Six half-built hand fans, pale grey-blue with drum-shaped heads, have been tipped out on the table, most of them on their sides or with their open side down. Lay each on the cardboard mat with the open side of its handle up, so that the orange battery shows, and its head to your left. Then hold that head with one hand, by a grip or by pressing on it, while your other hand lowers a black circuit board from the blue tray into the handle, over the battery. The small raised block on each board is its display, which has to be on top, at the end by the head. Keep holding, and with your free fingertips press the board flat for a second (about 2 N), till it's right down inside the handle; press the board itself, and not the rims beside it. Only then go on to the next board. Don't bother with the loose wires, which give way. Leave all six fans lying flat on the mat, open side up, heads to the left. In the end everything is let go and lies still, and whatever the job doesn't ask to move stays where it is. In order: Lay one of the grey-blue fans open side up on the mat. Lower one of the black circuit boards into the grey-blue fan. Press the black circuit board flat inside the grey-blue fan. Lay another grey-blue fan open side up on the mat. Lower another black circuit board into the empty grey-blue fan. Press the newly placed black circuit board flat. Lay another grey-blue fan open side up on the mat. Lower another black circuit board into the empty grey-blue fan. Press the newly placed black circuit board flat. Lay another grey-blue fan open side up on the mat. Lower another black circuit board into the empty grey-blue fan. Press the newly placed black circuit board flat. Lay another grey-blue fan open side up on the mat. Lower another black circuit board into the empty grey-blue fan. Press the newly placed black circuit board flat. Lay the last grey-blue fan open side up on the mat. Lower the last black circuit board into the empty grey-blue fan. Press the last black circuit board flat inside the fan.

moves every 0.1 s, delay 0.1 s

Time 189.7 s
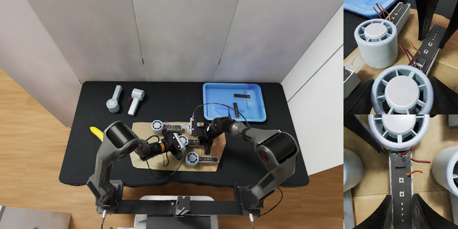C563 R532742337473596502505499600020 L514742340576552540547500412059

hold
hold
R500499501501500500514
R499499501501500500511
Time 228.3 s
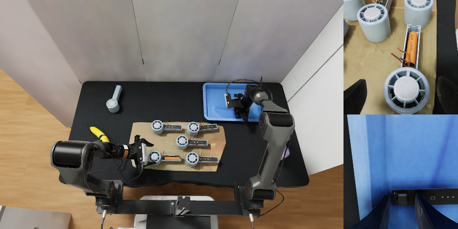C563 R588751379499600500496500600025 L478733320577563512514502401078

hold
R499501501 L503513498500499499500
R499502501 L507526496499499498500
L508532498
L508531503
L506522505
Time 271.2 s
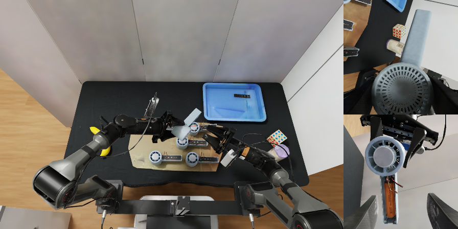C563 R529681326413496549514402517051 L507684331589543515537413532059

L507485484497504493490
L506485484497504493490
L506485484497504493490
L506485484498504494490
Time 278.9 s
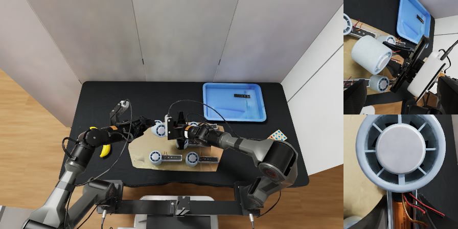C563 R495718345444571543498447585026 L476682331568559544561421511078

R473530485477505487490 L460504523517488517500
R475531483477505486490 L460503523516488517500
R480533483477505485490 L460501523516488517500
R484534483476504484490 L460499522516489518500
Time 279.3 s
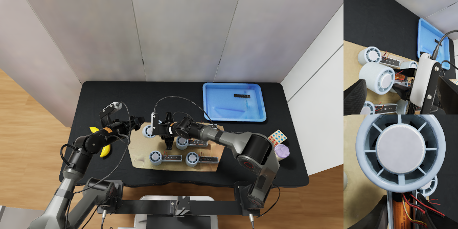C563 R484726343457587526500471596026 L462685338548561563576435506078

R492537485478504483490 L460497521517490518500
R497539486479503482490 L460496520517491519500
R502540489485502485490 L462494519517492519500
R505541491489501489490 L464492518517493520500
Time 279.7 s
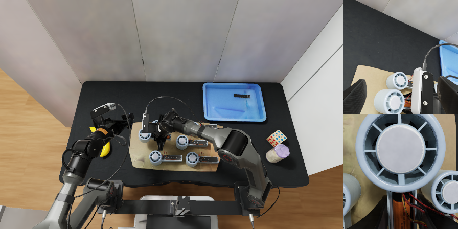C563 R479736341472596509502492600026 L449686343529558576587450505078

R506537493493500493490 L466491518517494521500
R506533494495500495490 L468490517516495521500
R504524495497500497490 L472490516516498521500
R504519496 L476490515515500521500
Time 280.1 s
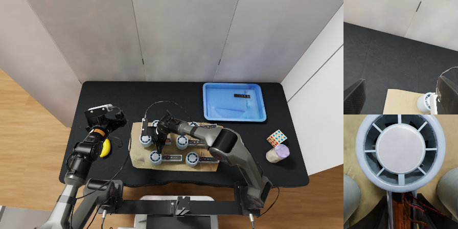C563 R479746339478597503503498600026 L438686348511551585596472505078

R505514496 L482491515514502522500
R506512495498499497490 L485492515513504523500
R506510495498499497490 L491494514512506523500
R506509495498499497490 L496498515511508523500
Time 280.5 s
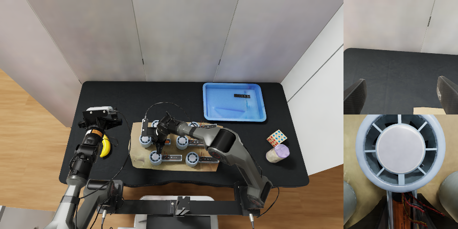C563 R479749339477597503504498600026 L431684351502541591600491502078

R506508495498499497517 L503504515508511523500
R507508494498499497517 L508508515507513522500
R506507495498499497515 L513512513505516521500
R505506495498499497500 L517516512503517519500
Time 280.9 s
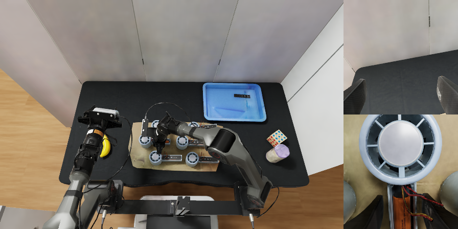C563 R479749339477597503503498600040 L430686355502533594598520491078

R504499497 L523521510501520516500
R504492497 L527526508499521514500
R504479498 L530530505496523510500
R502466499 L532533502495523508500
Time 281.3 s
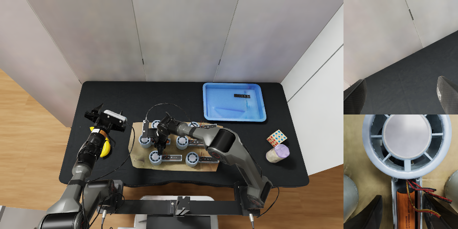C563 R481750338480598501503500600042 L436693358514535593588539472078

R504457505501502501500 L533535498493524505500
R508455509501504501500 L533536495492524503500
R508467509501504501500 L525525496494517501500
R517478517500507499482 L523522494495515499500
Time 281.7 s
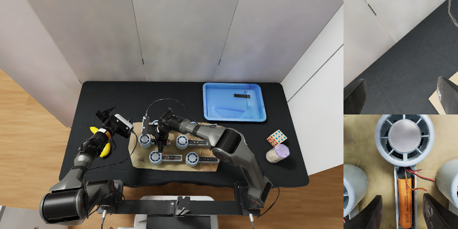C563 R482739338480598500504501600042 L444705357532544584574543449078

R525484524499510498482 L522523493494515498500
R529485528499513498490 L523524491493516498500
R532486531500514498500 L522524489493516497500
R533487530500514498500 L522523489492515496500
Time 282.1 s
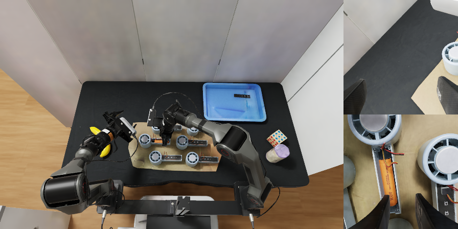C563 R488736344482598500512503599025 L449712356542550576567539437078

R536490529499515498500 L522522488492515496500
R528492521499511498500 L517515491494511496500
R529494519499511498500 L516513492495511495500
R532495521499512498500 L516514491494512494500
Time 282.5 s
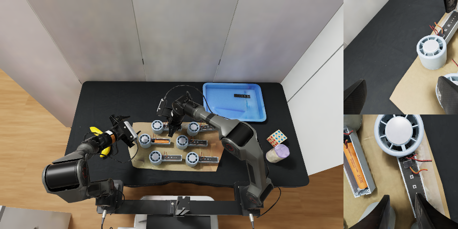C563 R499734354483599502529503596025 L455720351554556563557531424078

R536494523499514498500 L518516489493514494500
R529494518500511499500 L514510492495511495500
R530495518500511499500 L514510491495510494500
R533496519500512499500 L514511489493511493500
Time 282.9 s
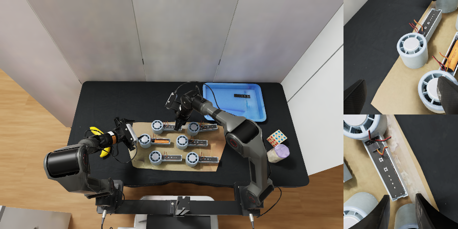C563 R508734361484599503542504591025 L459725348563558552549523416078

R537496522500514499500 L516514486492512492500
R529495517500511499500 L513509490494510493500
R529496518501512499500 L512508490494509493500
R532497519501513499500 L512508489494509492500
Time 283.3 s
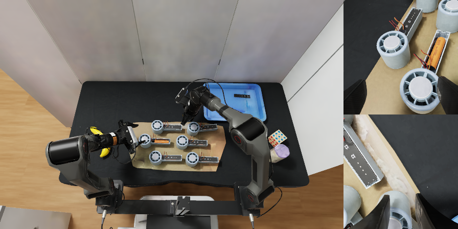C563 R518734366486599503553505585025 L462730344570558541540514410078

R537497521501515500500 L513510487492510491500
R529496518501511500500 L511507490494508493500
R529497519502511500500 L508503493496506494500
R531497520502512500500 L506501495497504495500
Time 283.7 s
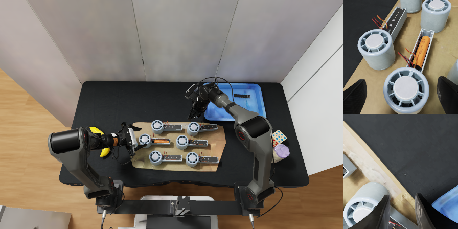C563 R529735372487599504564505577025 L464733340576557530533506406078

R535498523503515501500 L506501496497504495500
R528498518503512500500 L506500497498503495500
R529499518503512500500 L505498498499502496500
R532499520503512500500 L504497499499501496500
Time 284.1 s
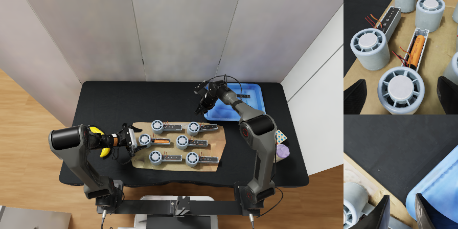C563 R538736377487599507574505567025 L465734339578557527531503405078

R537500523503514500500 L504497500500501497500
R529500518502511500500 L504497500500501497500
R529501518503511500500 L504497500500501497500
R531502521503512500500 L503498500500500497500
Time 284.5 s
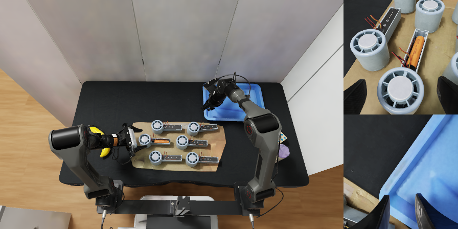C563 R548736382488599510582504557025 L465734339578556527530503405078

R536502524504514500500 L502499500
R529502520503511500500
R530501520504511500500
R533501521504512500500
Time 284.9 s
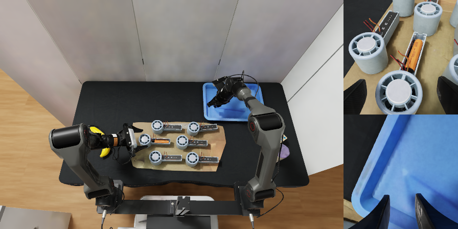C563 R557737387489599512588504547025 L466734339580554526530502405078

R537502524505514500500
R529501519504511500500
R530501519504510499500
R533501521504511499500
